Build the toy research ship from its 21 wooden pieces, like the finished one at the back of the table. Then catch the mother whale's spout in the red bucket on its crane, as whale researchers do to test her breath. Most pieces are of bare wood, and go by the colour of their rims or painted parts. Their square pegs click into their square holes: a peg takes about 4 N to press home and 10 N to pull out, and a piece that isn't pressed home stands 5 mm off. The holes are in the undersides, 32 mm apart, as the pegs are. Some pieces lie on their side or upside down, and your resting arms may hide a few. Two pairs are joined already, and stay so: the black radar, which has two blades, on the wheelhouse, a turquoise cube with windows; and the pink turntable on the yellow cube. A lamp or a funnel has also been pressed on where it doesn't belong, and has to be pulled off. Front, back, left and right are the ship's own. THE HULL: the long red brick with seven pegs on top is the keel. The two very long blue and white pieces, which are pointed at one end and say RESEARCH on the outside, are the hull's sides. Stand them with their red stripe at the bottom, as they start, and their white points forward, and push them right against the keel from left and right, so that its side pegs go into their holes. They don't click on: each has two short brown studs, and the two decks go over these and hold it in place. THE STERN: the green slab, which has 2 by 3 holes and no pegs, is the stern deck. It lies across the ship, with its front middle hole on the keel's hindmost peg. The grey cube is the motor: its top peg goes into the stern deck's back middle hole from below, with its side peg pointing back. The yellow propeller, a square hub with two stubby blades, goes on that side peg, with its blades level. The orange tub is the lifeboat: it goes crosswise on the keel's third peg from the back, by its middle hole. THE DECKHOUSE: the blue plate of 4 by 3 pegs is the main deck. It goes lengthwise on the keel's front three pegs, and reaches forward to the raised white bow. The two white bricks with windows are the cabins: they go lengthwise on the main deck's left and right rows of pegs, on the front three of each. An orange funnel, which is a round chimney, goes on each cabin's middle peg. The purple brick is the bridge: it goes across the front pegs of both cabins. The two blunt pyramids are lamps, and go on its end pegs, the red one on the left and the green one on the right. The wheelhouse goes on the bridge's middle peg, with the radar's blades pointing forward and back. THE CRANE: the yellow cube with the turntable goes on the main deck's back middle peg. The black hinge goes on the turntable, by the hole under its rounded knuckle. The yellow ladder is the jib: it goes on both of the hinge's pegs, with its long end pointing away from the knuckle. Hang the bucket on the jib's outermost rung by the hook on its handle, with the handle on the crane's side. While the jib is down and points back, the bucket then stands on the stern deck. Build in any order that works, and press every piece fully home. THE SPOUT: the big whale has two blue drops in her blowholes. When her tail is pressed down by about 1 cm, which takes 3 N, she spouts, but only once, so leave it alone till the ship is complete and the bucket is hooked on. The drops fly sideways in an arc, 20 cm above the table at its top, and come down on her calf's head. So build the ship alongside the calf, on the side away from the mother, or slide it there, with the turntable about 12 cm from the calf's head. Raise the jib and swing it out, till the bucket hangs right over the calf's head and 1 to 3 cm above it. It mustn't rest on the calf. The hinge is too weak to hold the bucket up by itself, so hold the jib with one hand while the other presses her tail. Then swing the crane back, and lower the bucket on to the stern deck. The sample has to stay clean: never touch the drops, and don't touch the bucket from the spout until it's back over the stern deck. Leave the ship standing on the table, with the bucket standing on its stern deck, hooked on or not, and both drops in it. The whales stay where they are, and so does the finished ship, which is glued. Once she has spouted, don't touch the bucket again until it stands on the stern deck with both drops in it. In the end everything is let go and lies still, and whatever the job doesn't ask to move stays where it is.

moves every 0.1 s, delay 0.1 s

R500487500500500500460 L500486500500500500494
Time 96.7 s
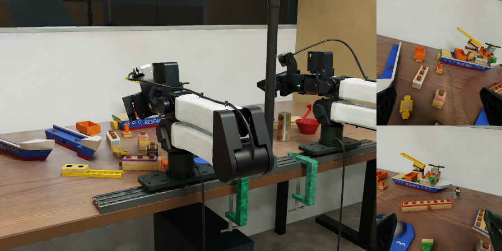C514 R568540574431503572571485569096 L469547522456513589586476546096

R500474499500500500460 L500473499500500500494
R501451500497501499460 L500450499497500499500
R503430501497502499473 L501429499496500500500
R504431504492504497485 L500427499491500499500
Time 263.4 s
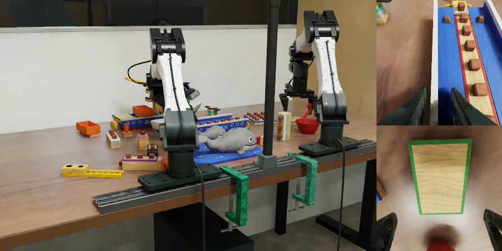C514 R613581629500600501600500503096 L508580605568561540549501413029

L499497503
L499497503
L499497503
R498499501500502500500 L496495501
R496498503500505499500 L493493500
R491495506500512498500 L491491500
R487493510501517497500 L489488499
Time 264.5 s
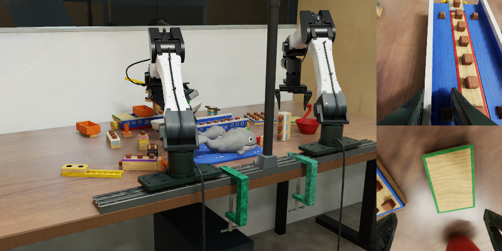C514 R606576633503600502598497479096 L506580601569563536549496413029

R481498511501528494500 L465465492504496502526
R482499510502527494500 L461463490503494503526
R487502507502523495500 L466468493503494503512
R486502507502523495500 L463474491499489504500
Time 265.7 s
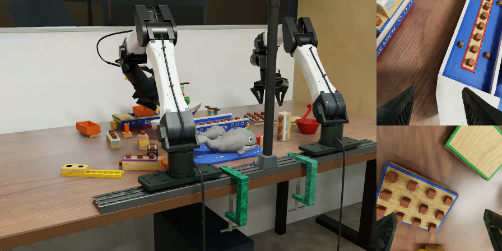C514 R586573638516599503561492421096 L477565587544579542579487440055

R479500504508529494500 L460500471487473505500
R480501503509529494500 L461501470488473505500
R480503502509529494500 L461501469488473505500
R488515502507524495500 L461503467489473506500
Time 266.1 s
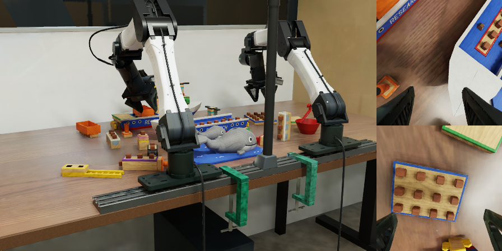C514 R577571639521598505535497406096 L466565577528587540593485466055

R496526503506519496500 L462504466489472506500
R503524502503512496500 L463505465490472506500
R506519497499507495500 L463505465491472507500
R504511498499504496500 L463507464491472507500
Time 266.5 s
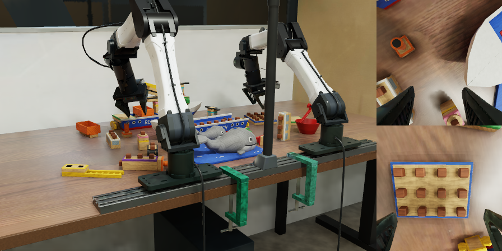C514 R575575639523597506522501403096 L459567568516592535598487488055

R504511498499503496500 L465507464492472507500
R503511498499502496500 L473505474494479506500
R503511498499501496500 L476506476495481506500
R502510498499501497500 L477507478496482506500
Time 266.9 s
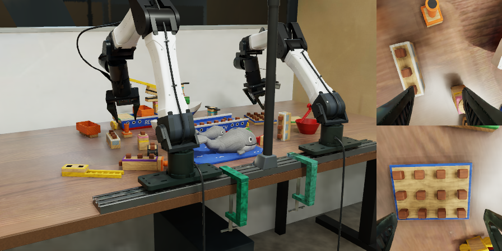C514 R575575639524597506520501402096 L451569559504595529599493511055

R501508498 L478508477496482505500
R499504499 L480505481497485504500
L483507487498489504500
L486508491499492504500
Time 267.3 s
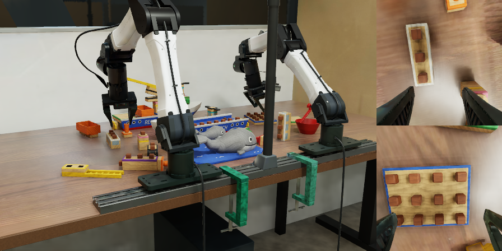C514 R576578639527596505519500402096 L447571554497597525597497525055

L488509493499493503500
L489510492499493502500
L488511493499494502500
L489513492499494502500
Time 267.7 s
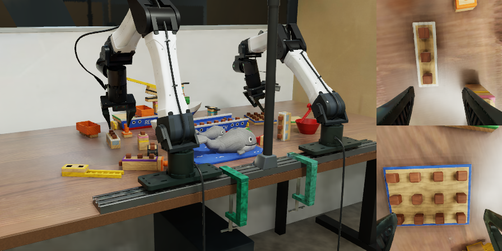C514 R576578639527596505519500402096 L446573553494597525596498528055

L489514493498494502500
L491512492498495501500
L491510493498495501500
L492510493498496500500
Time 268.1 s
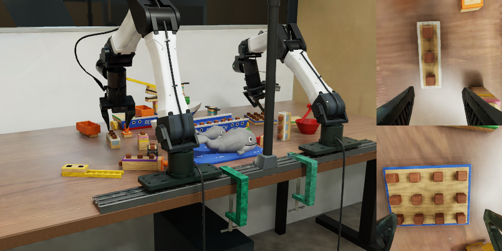C514 R576578639527596505519500402096 L446574553493596525595499530055

L492510493498496500500
L492510493498496500500
L493510493498496500500
L495510494498497500500
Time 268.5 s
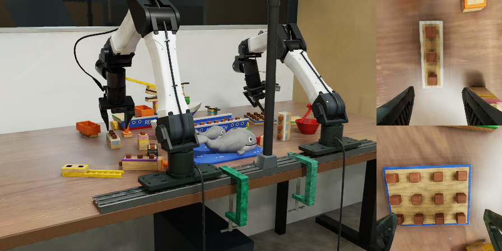C514 R576578639527596505519500402096 L445574553492596525595500531055

L497508496
L499506498
L499503499
hold
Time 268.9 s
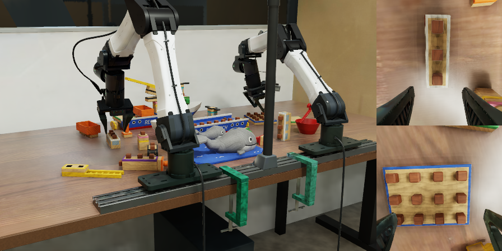C514 R576578639527596505519500402096 L444576552492597524594500533055

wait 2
R501503501
R503507502
R504510502
R505511502
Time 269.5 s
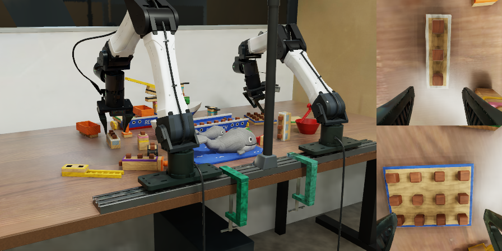C514 R576579639526596506519501402096 L444576552491597524594500533055

R506511501
R506512500
R506512500
R506511501
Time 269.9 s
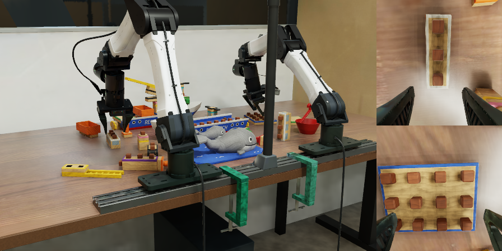C514 R576582639526596507519501402096 L444576552491597524594500533055

R506509501
R507509500
R508510501
R508509501
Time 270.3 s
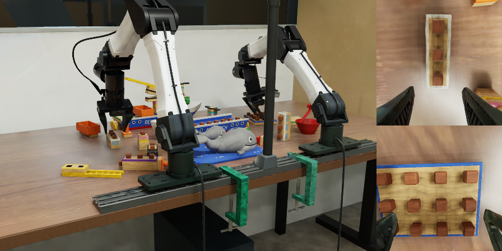C514 R576584640526596507520502402096 L444576552491597524594500533055

R508506501
R507504500
R507503501
R507503501
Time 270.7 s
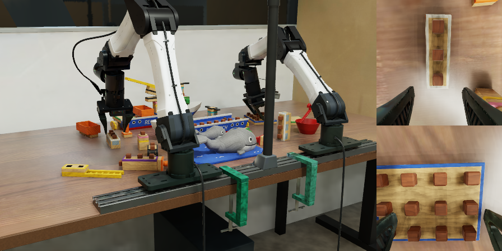C514 R576585639526596506520501402096 L444576552491597524594500533055

R506502501
R505502501
R503502501
hold
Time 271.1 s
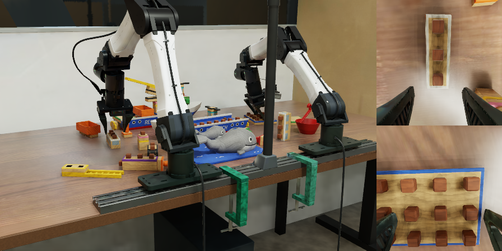C514 R577586640526596506520500402096 L444576552491597524594500533055

hold
hold
R500498501
R500498501
R500498501
R500498501
R499498501
R499498500
R499498501
R499498501
R499498501
R499498501
R499498501
R499498501
R499498501
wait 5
R500499500500499500470
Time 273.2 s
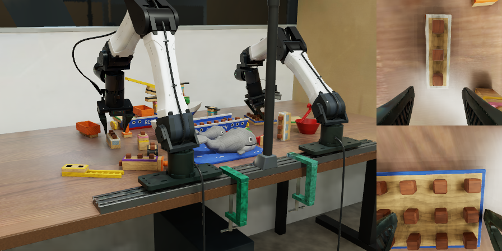C514 R578586640526596505520500402096 L444576552491597524594500533055

R500499500500499500470
R500499500500500500485
R500499500500500500489
R500500500500500500489
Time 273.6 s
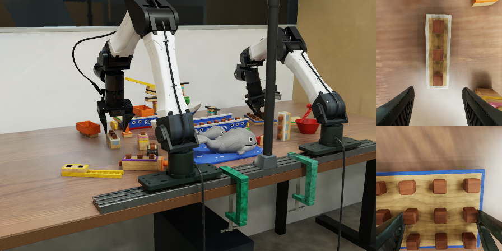C514 R578586640526596505520500402077 L444576552491597524594500533055

R500499501500500500489
R500499500
hold
R500493500
R500486501
R497475500500498500490
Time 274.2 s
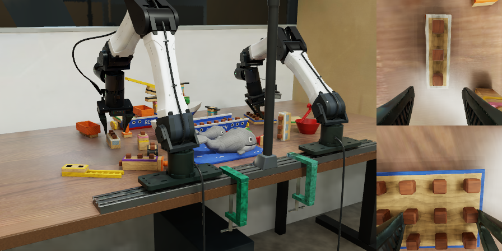C514 R577584640526596505520500402077 L444576552491597524594500533055

R494467500501496500490
R483459498503489501490
R474451497505483503490
R464445492506477504490
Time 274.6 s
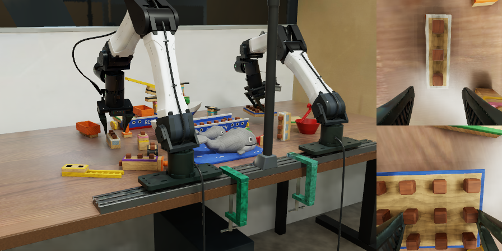C514 R576577640526596506526499403077 L444576552491597524594500533055

R458436491508474505490
R457436489509473505490
R460441487508472504490
R463451484506472503490
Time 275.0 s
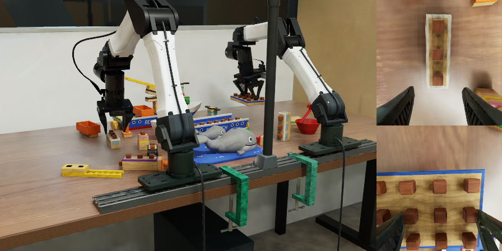C514 R564564637520597516547505412077 L444576552491597524594500533055

R464457482505472502490
R464463480504472502490
R464465479504472502490
R465468477504472501490
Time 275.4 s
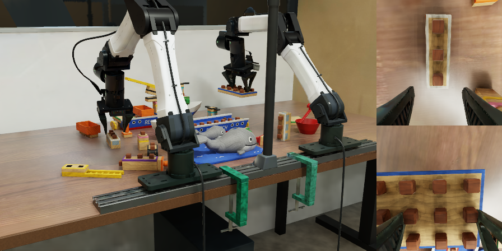C514 R552555632512597523572508431077 L444576552491597524594500533055

R466472476503472501490
R467477475502472500490
R468482474502472499490
R468487473502472499490
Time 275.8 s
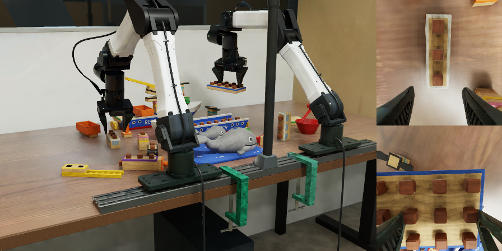C514 R541551625506596526588507453077 L444576552491597524594500533055

R468488472502471499490
R469491471501471499490
R470494471501472499490
R471498470501472499490
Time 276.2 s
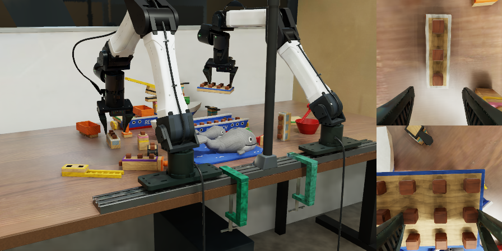C514 R532551619501596527597506476077 L444576552491597524594500533055

R472499469501472498490
R472502468501472498490
R472504467501472499490
R474508466501472499490
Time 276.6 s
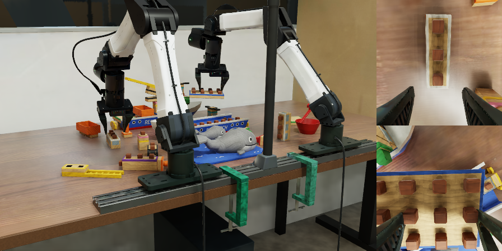C514 R522556610496597526600503507077 L444576552491597524594500533055

R476510465501471499490
R485503474501479500490
R487504473501480500490
R487504473502481500490
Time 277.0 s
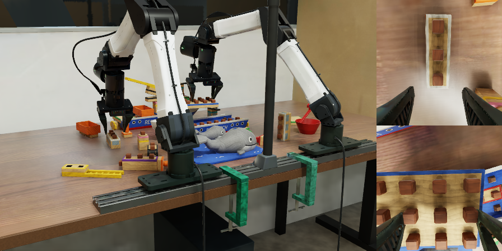C514 R515563603492597524595501530077 L444576552491597524594500533055

R488502474501483500490
R489504475501485500490
R491504480501488502490
R494504482501490501490
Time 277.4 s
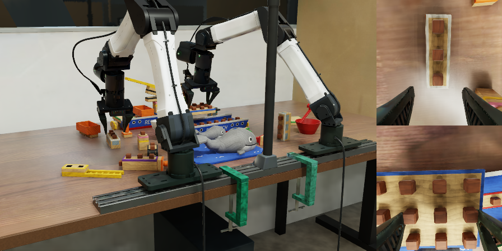C514 R512568597490597523590499544077 L444576552491597524594500533055

R496500483500492501490
R495498486501494502490
R496498488501496503490
R497498489500497502490
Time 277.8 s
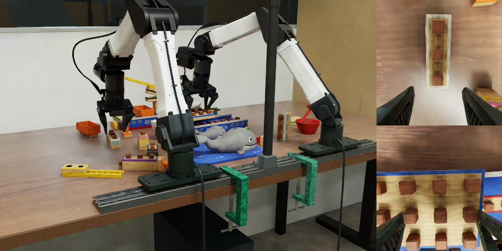C514 R511572595489597522587498548077 L444576552491597524594500533055

R498497489500498502490
R497497490501498503490
R497500489500498502490
R498498489
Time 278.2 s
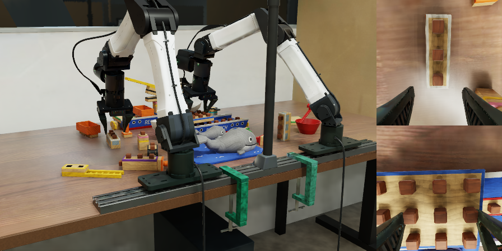C514 R510574595489597523587499549077 L444576552491597524594500533055

R498495491
R498495491
R498495491
R499495491
R499495491
R499495492
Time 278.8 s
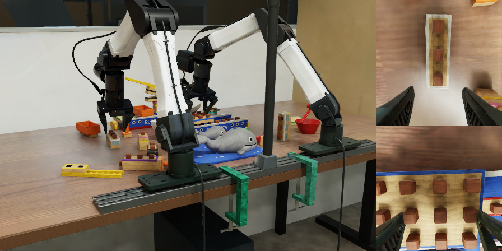C514 R510574594489597523587499550077 L444576552491597524594500533055

R499495494
R499495498
R500496501
R500497502
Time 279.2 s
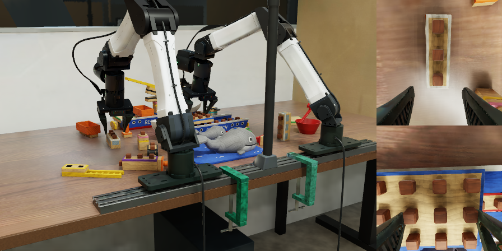C514 R510573592488597522586500551077 L444576552491597524594500533055

R500498502
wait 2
R500500500
R499501498501500501490
R499501497
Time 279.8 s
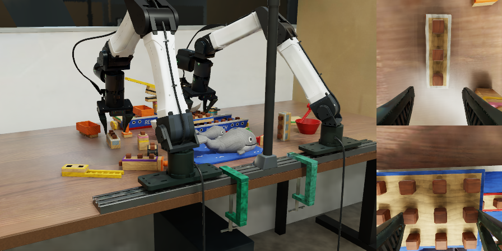C514 R510573592487597522586500551077 L444576552491597524594500533055

R499502495
R499503494
R499503495501500501490
R499502497
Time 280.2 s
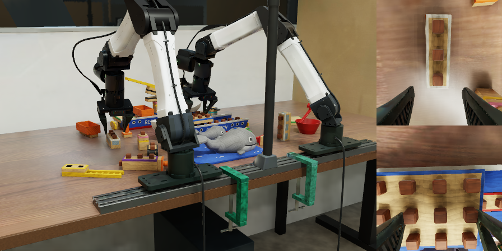C514 R509573591486596523586501551077 L444576552491597524594500533055

R500501498
R499501498
R500501498
R500501499
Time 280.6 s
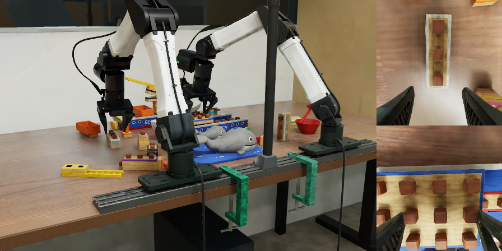C514 R509574590485596523586501551077 L444576552491597524594500533055

hold
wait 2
R500501500
hold
R500502500
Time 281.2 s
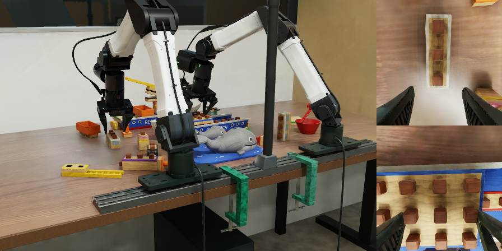C514 R509574590485596523586501551077 L444576552491597524594500533055

R500503500
R500503500
R501503500
R500503500
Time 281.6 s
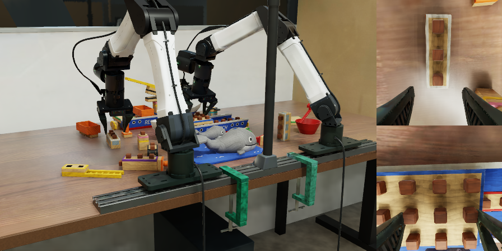C514 R509574590485596523586501551077 L444576552491597524594500533055

R500504500
R500503500
R501503500
R501503499
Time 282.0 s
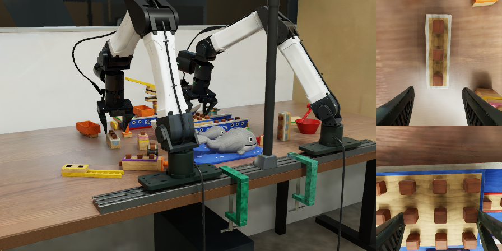C514 R509575590485596524586501551077 L444576552491597524594500533055

R500502500
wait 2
R500502500
R500503500
R500504500
R500504499
R501505499
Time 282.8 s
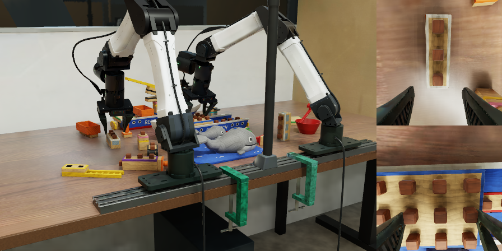C514 R509575590485596524586501551077 L444576552491597524594500533055

R501506499
R501506499
R501506500
R501506500499500498490
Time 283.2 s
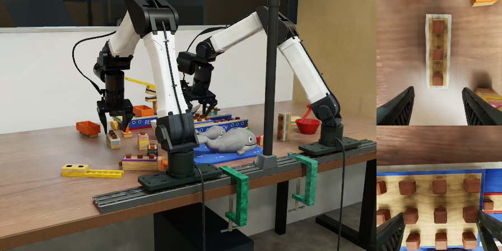C514 R509575590485596524586501551077 L444576552491597524594500533055

R501507500
R501508500499500497490
R500509500499499497490
R500509500499499497490
R500510500498499497490
R500511500498499497490
R500512500498499497490
R500512500498499497490
R500512500498499497490
R500512500498499497490
R500512500499499497490
R500510500
R500507501
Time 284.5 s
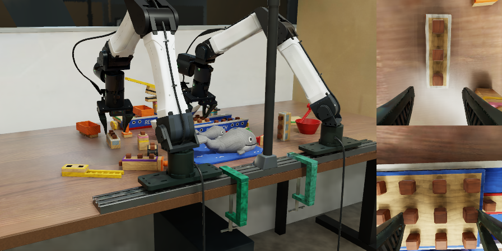C514 R509577590486596524586500551077 L444576552491597524594500533055

R500506500
R500505500
R500500500500500500490
hold
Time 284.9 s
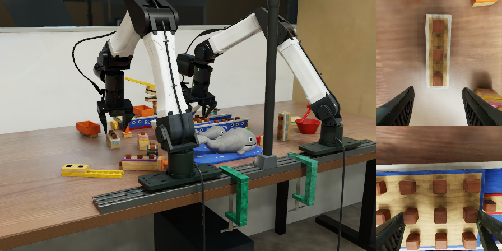C514 R509577590486596523586500551077 L444576552491597524594500533055

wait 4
R500501500
R500502500
R502506499500500499490
R503509498499500498490
R505512496498500497490
R507515495498500496490
R508518494497500495490
R510521493496500494490
R512524492496500494490
R513527491495500493490
R515530490494500492490
R517533489494500491490
R518536487493500490490
R520539486492500489490
R522542485492500488490
R524544484491500487490
R526547482490500486490
R527549482490500486490
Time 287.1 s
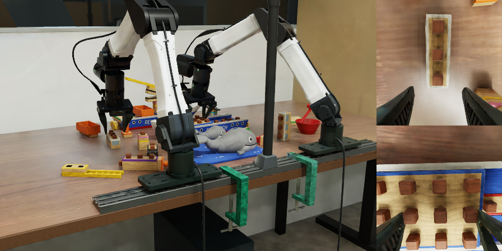C514 R509578590487596524586499551077 L444576552491597524594500533055

R529551481489500486490
R531551479489500485490
R533554478488500484490
R535557477487500483490
R537560475487500482490
R537559476487500482490
R536558476487500482490
R535558477487500483490
R536559476487500482490
R536559476487500482490
R536558476487500482490
R536559476487500482490
R536559476487500482490
R536559476487500482490
R537559476487500482490
R537559476487500482490
R536559476487500482490
R535558476487500482490
R500500500500500500490
R500500500
R502501499
R503502498
R503501498499500499520
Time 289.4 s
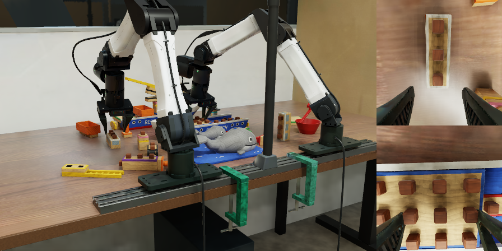C514 R509578590488596523586499551077 L444576552491597524594500533055

R503499498499500499520
R503498498499500499513
R502498498
R502494497
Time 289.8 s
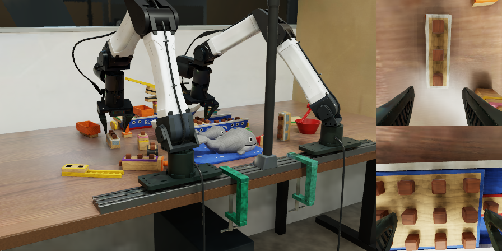C514 R509579590488596523586498551096 L444576552491597524594500533055

R502490497
R501487497
R499483497
R498478497
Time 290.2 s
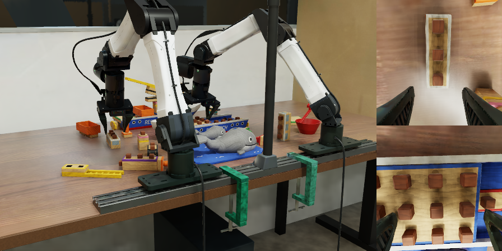C514 R511578589491597522586497551096 L444576552491597524594500533055

R498473496
R499466496501500503500
R500457496502500504500
R508454507502502504500
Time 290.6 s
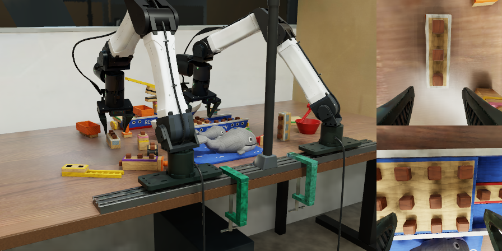C514 R512576587494598520585495552096 L444576552491597524594500533055

R517451517502504505500
R517455521503504505500
R523464529502506505500
R526473532502506504500
